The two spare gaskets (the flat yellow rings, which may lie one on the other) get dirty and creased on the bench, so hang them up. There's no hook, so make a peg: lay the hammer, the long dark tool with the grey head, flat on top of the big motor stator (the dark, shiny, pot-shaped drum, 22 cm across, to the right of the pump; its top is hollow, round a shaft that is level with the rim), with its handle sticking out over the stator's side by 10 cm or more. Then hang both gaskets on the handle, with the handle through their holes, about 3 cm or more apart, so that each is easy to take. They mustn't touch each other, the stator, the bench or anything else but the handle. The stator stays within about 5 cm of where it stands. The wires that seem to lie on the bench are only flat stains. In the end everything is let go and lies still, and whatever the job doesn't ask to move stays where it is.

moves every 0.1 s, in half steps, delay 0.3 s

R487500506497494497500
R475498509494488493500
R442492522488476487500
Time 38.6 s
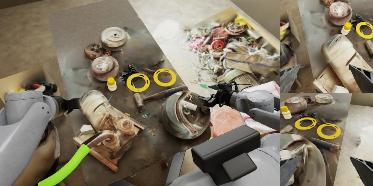C557 R573679368450558564578499562082e655613275 L429650335496583555599498511083e426585223

R419492530482466480500
R390484542478452474500
R377482548474446468500
R371478554475444466500
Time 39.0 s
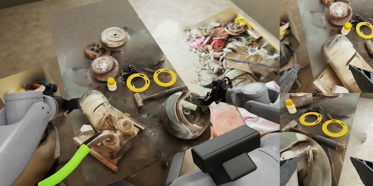C557 R566680370448567553572500570082e653610287 L429650335496583555599498511083e426585223

R368482550475442466500
R374494546479442466500
R380506540482442465500
R400538522493440463489
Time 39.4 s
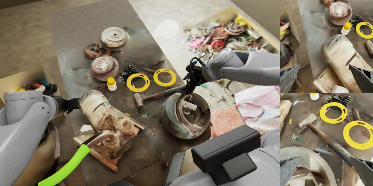C557 R544678377450585518543506590082e635597322 L429650335496583555599498511083e426585223

R416564510506434464489
R441592487513436467482
R456606480518440471488
R476596475513454479489
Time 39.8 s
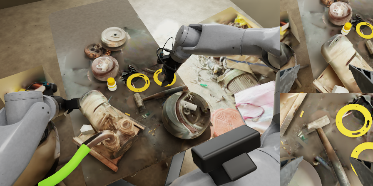C557 R524680384470595493505509599075e598588342 L429650335496583555599498511083e426585223

R484580481508470486495
R492552493505486493500
R496532494501494498500
R500514500
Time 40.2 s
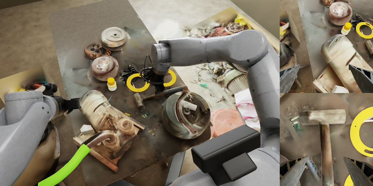C557 R516698382490599496469501595058e577594345 L429650335496583555599498511083e426585223

R502506501
hold
hold
R501512498
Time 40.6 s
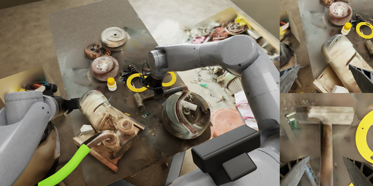C557 R516704381491600496465501594057e573597345 L429650335496583555599498511083e426585223

R499524497
R500542494
R500554494
R500546494
R500532496
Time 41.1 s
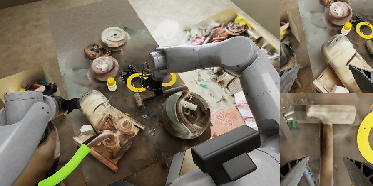C557 R516707381491600496465500594057e573599345 L429650335496583555599498511083e426585223

R500516500
R500506500
hold
hold
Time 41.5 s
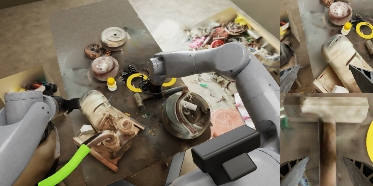C557 R516714380491600496465501594057e571604345 L429650335496583555599498511083e426585223

hold
R500500500501498498460
R500500500501498498460
R500500500500500500460
R500500500500500500470
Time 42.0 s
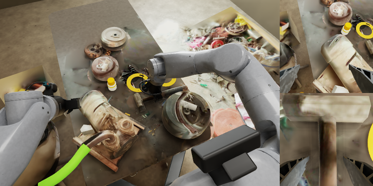C557 R516715380492600496465501594050e571605344 L429650335496583555599498511083e426585223

R500500500500500500470
R500500500500500500470
R500488500
R499476502
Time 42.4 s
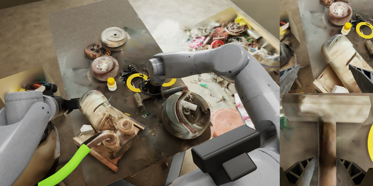C557 R516715380492600496464500593031e571604344 L429650335496583555599498511083e426585223

R500444511
R498416521
R507386520504506501490
R516372513504512501490
R536370495503524503490
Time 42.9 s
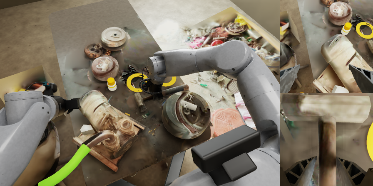C557 R516711379493600495464502593031e571602345 L429650335496583555599498511083e426585223

R552376482503534503490
R569400457501532503490
R576420444503528503490
R584456424501518503490
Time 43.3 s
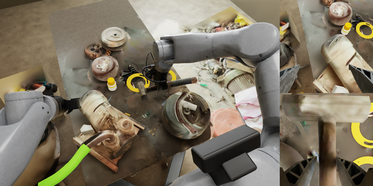C557 R522687379493600497476502597031e583586343 L429650335496583555599498511083e426585223

R587478412501512503490e614472451
R587498408501508503490e603480449
R584506413501504503490
R563510435
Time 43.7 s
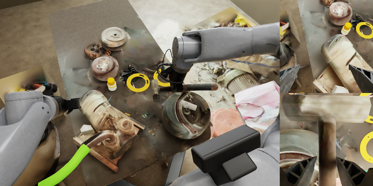C557 R538676366492600499493501600031e606577337 L429650335496583555599498511083e426585223

R544514451499504502490
R522514478e510484485
R507512492e487470495
R502502505
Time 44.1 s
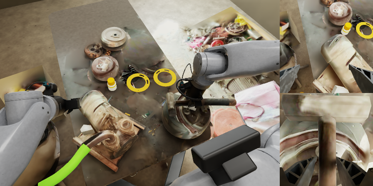C557 R553678350492600499496501600031e622576328 L429650335496583555599498511083e426585223

R500498504
R499496504
R499496504
R499496504
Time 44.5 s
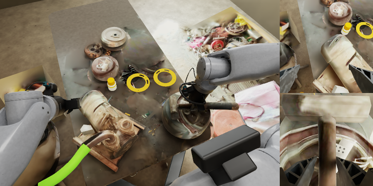C557 R555681348492600498497501600031e622574327 L429650335496583555599498511083e426585223

R497498501
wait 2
R502502501
R504506501
R504512500
R505516498e482482501
R503514497e478476502
R506506502
R504504501501500498526
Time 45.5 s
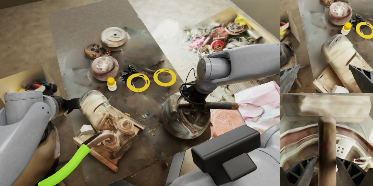C557 R555681348491600499496500600031e622574327 L429650335496583555599498511083e426585223

R502502501500500500526
R502502501500500500522
R503502499
R504504500
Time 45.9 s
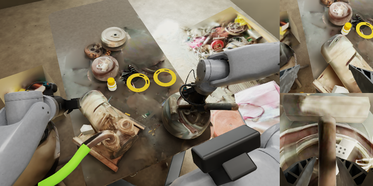C557 R555683348491600499496500600042e620571327 L429650335496583555599498511083e426585223

R503504499
hold
hold
hold
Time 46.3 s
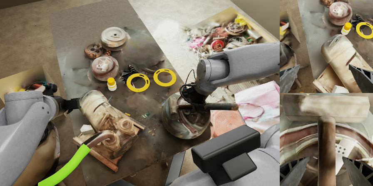C557 R556683348491600499496500600055e620571327 L429650335496583555599498511083e426585223

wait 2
R500488500
R500478500
R494462510501494496500
R490452520500488494500e461450489
R471454551503472486492e408440508
R459464574504458478492
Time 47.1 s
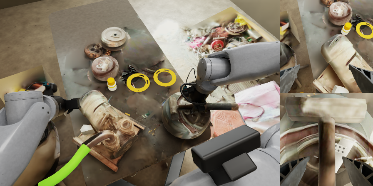C557 R556680348491600498496501600055e618569327 L429650335496583555599498511083e426585223

R440490596506442470487
R429514607505434465491
R420536603511436468491
R417548600515440474495
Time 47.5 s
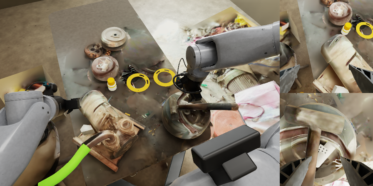C557 R550673358502600498473502596046e602562329 L429650335496583555599498511083e426585223

R417564589519444480500
R416574585522448483500
R420584576526450484500
R422590572528452483500
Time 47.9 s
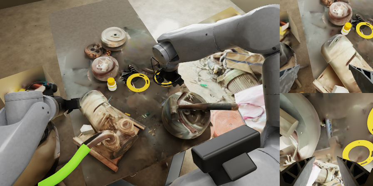C557 R534679381519597513435503576036e571569335 L429650335496583555599498511083e426585223

R430596560526458484500
R435598554525460486500
R453588537520470489500
R464576520514480493500
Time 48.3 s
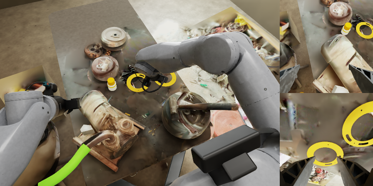C557 R519694398521590539413499549036e552586335 L429650335496583555599498511083e426585223

R479550509506490496500
R491532501
R497512501e507518503
R500504500e509506506
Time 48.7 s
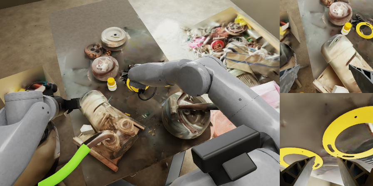C557 R510709406518583553405500532036e543605333 L429650335496583555599498511083e426585223

R501502496
hold
hold
hold
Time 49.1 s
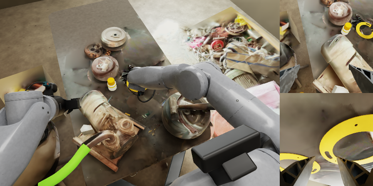C557 R510712406518582554405500531036e543609333 L429650335496583555599498511083e426585223

hold
hold
hold
hold
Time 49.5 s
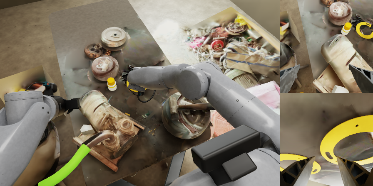C557 R510712406518582554405500531036e543609333 L429650335496583555599498511083e426585223

hold
R501506503
R503510503
R502510501
R503510499
R504512501
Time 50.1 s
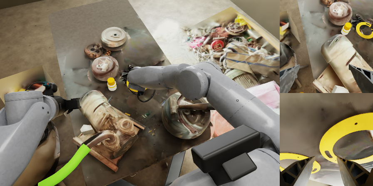C557 R510712406518582554405500532036e543609333 L429650335496583555599498511083e426585223

R502512501
R501512498
R500508500
R500508500
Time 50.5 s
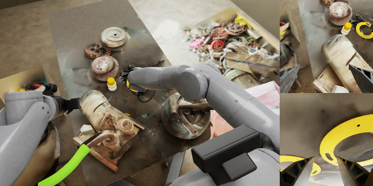C557 R510713406518582554405500532036e543611332 L429650335496583555599498511083e426585223

R500508500
R501508498
R499508497
R498508499e509510504
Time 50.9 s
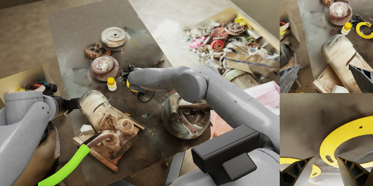C557 R510715407518582554405500532036e544613332 L429650335496583555599498511083e426585223

R498508499e509512504
R501512496
R503510499
R500500500
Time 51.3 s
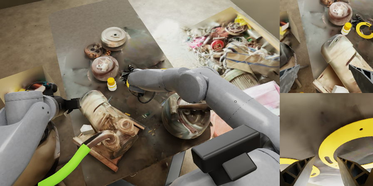C557 R510715407518582554405500531036e544614332 L429650335496583555599498511083e426585223

R500500500
hold
hold
hold
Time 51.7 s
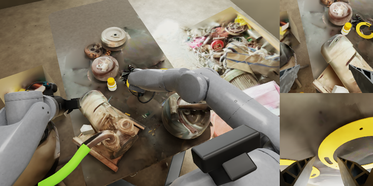C557 R510716407518582554405500532036e544615332 L429650335496583555599498511083e426585223

hold
R500504496
R500506494502498501500
R500504496502498501476
R500504496500498500476
R500504496500500500486
R500504496500500500490
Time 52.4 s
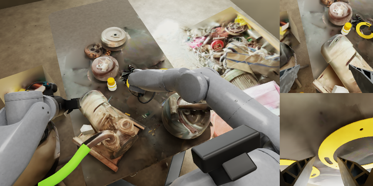C557 R510716407518582555405500531031e545615333 L429650335496583555599498511083e426585223

R500504496498500499490
R499504497498500499490
R499494497
R501482496
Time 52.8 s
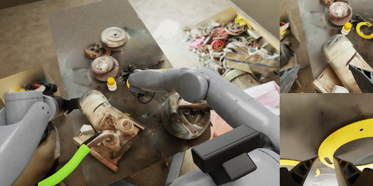C557 R510716407518581555405499531023e545614333 L429650335496583555599498511083e426585223

R510458496
R517438500
R517438507
R515452506
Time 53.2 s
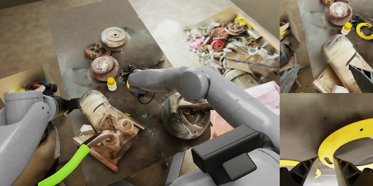C557 R511715405518582554405501531023e545612333 L429650335496583555599498511083e426585223

R509474506
R501486507
R500492506
R499494504
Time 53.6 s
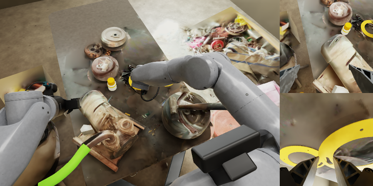C557 R514707404518582554405501531023e548601336 L429650335496583555599498511083e426585223

R498494506
R498494506
R499494504
R499496502
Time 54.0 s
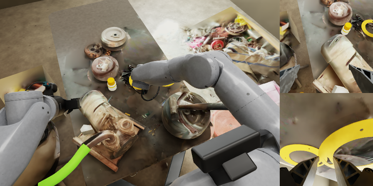C557 R514706404518582554405501531023e548600336 L429650335496583555599498511083e426585223

hold
hold
hold
R513492501497500503490
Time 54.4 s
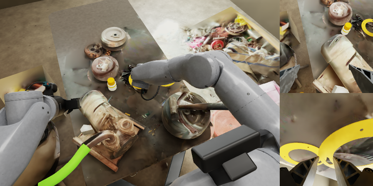C557 R514705405518582554405500531023e548599336 L429650335496583555599498511083e426585223

R525482502494502504490
R554460505489504511490
R574444504483506515490
R602424509479510520490
R612414511476512523490
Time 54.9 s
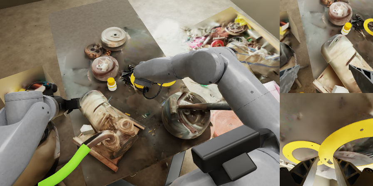C557 R517703405516584552405499532023e553595337 L429650335496583555599498511083e426585223

R623424500478512528490
R628438493485512531490
R632464471490510535490
R630480460494508541490
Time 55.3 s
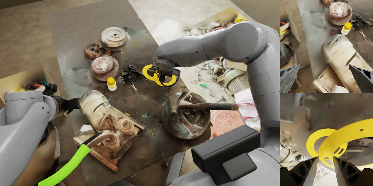C557 R536690405506593537407491537023e574579340 L429650335496583555599498511083e426585223

R633498443497510544490
R632504439498512547490
R628508433498510549490
R626506439501510550490
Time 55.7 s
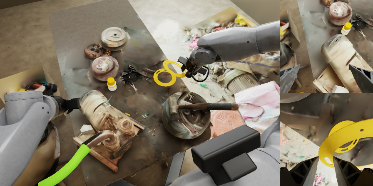C557 R561683399484593532414471541023e606571333 L429650335496583555599498511083e426585223

R621504441501512550490e611544390
R617502444501512550490e559516422
R625498451505510547490
R638506446503510542490
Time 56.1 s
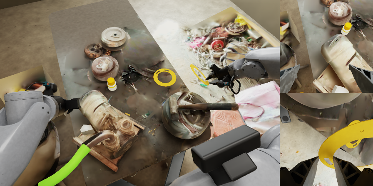C557 R587686386457584533429446545023e637577315 L429650335496583555599498511083e426585223

R630514438499512540490
R619518434497512540490
R581528423491518537490
R550538412486526535490
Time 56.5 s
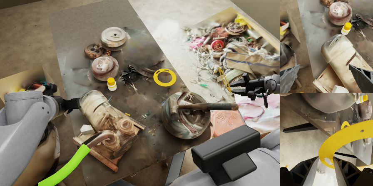C557 R610685375432563538455424546023e645582305 L429650335496583555599498511083e426585223

R499544394478528534490
R471550385472530532490
R455540402476526527490e495518517
R456534422479520520490e494518519
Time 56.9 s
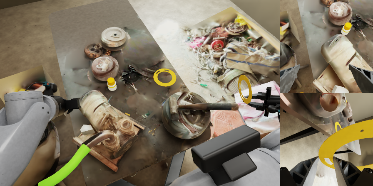C557 R624689360423545546484418554023e648591304 L429650335496583555599498511083e426585223

R468524446485510509490
R478514470491506505490
R490502494
R495502496
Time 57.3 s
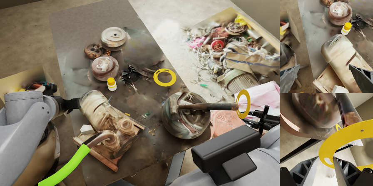C557 R616696344424539553507425566023e648594306 L429650335496583555599498511083e426585223

hold
hold
hold
hold
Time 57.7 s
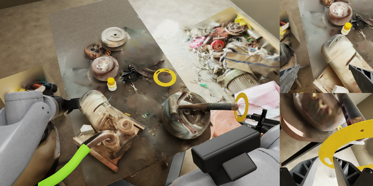C557 R614697342425539553510427567023e648595306 L429650335496583555599498511083e426585223

R493498495
R486496492
R468494489
R453494488
R437494492
R428496497
R429496499e493498512
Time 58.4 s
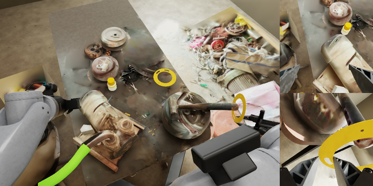C557 R610696340425539554510427567023e647594306 L429650335496583555599498511083e426585223

R433498501e496504511
R453508494
R469510496
R487510499
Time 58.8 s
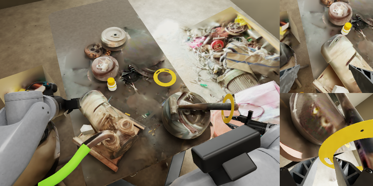C557 R596696340425539554510426567023e647593307 L429650335496583555599498511083e426585223

R494508500
R499504502500500500516
R499502502500500500516
R501500503500500500511
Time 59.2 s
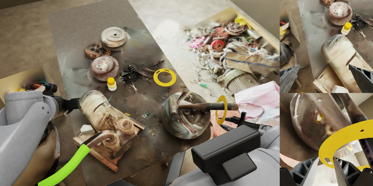C557 R591698339425539553510427568023e647594307 L429650335496583555599498511083e426585223

hold
hold
hold
hold
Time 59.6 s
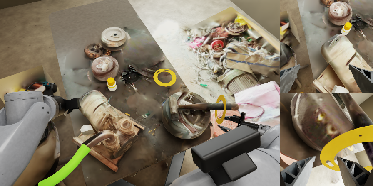C557 R591698339425539553510427568037e647595307 L429650335496583555599498511083e426585223

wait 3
R506498496
R514494493
R540490486
R562490480
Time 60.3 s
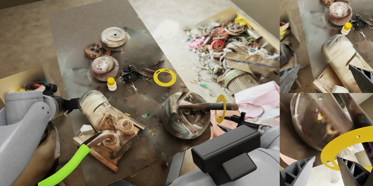C557 R591698339425539553510427568037e647595307 L429650335496583555599498511083e426585223

R588492490501492492500
R601492506503484486500
R597494543506472474500
R583498568508464469500
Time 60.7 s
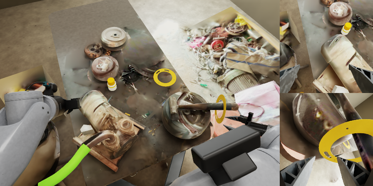C557 R599695337424538553510427567037e646593308 L429650335496583555599498511083e426585223

R543490597512454460500
R511486612512450453500
R468472623513446447500e446440547
R443470619512444442500e425436563
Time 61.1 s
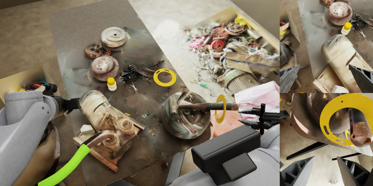C557 R616695346422551537482426564037e644588311 L429650335496583555599498511083e426585223

R426476610511444442500
R423480607512446444500
R416494602516454450500
R409506597522462457500
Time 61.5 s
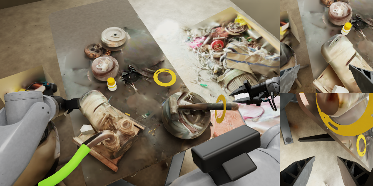C557 R610691369437576515435438543037e633578319 L429650335496583555599498511083e426585223

R402526583528472464500
R397538579533476470500
R393546569534480475500
R391548566534482475500
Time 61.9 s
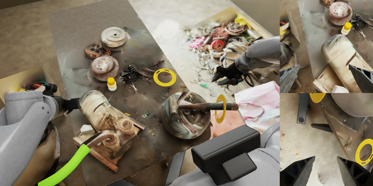C557 R593690391462592513409461514037e614572331 L429650335496583555599498511083e426585223

R389548567534480475500
R388548569536480476500
R397552562533482477500
R406554553530484480500
